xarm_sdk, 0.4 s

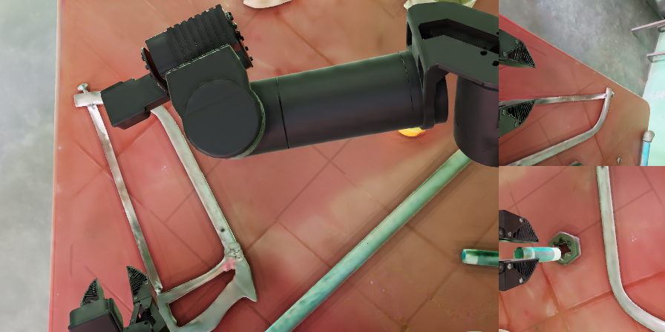R 483 -88 109, -1 -19 -98, 99 -11 1, 20. L 334 164 114, 74 -9 -67, -12 -99 0, 42. Camera 198 42 971, 22 -12 -97, -47 -88 0
right.set_servo_cartesian([482.8, -87.7, 108.6, 179.4, 10.9, 83.7])
right.set_gripper_position(160)
left.set_servo_cartesian([333.6, 163.9, 113.6, 179.7, -47.8, -6.4])
left.set_gripper_position(328)

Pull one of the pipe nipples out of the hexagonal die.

right.set_servo_cartesian([502.4, -102.7, 100.1, 179.4, -15.9, 75.3])
right.set_gripper_position(0)
left.set_servo_cartesian([333.5, 164.0, 113.6, 179.8, -47.9, -6.4])
left.set_gripper_position(329)
